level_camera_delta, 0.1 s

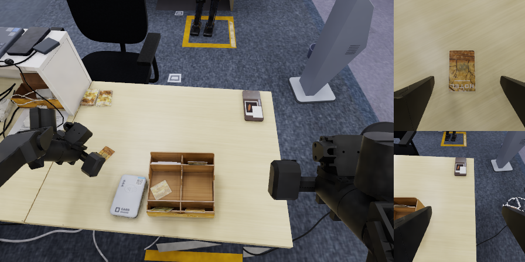R 213 392 195, 2 65 76, 100 -1 -2, 86. L -336 640 354, 26 87 41, 84 0 -54, 82. Camera 696, 0 82 57, 100 0 0

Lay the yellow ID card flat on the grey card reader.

R500500500500500500500 L502514506500500500485
